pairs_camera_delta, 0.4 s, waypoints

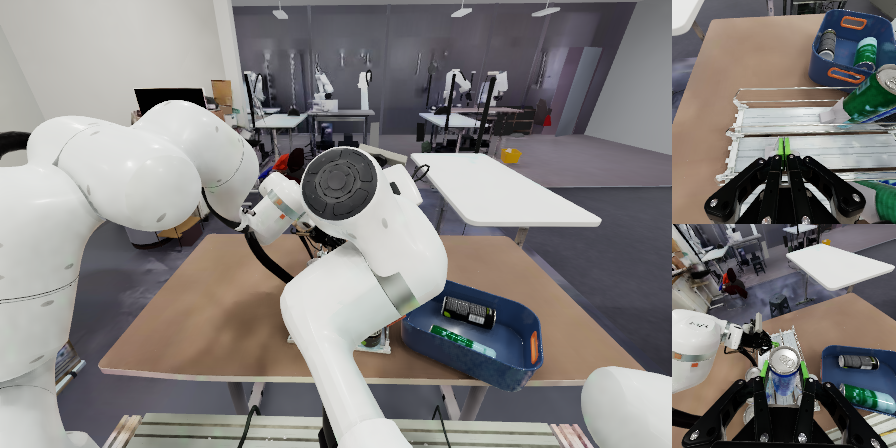R 64 3 575, 18 10 98, 93 30 -21, 52. L 47 109 858, 70 67 24, -14 46 -88, 1. Camera 569, -1 -88 -47

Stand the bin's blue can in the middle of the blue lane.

R: position x=-43 y=+7 z=+19 rotation rx=+4.8 ry=-3.0 rz=-14.0 grip=-40 | L: grip=-1
